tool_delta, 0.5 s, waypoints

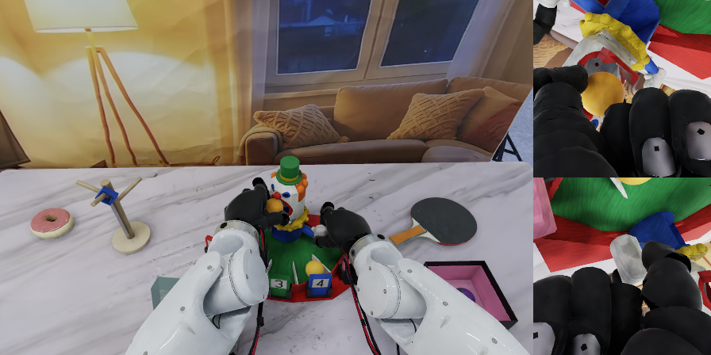R 113 602 453, -57 76 30, -46 1 -89, 27, tips -56 -110 191, -44 -147 200, -50 -116 104, -25 -109 113, -14 -106 107. L 7 538 467, 69 50 52, -60 1 80, 35, tips -24 114 210, -11 149 210, -23 116 122, -2 109 119, 11 106 111. Camera 695, -1 69 72, 100 1 0

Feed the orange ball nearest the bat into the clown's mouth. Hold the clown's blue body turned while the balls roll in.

R500500500500500500499t500500500 L500501500500500500516t495495501i495509504
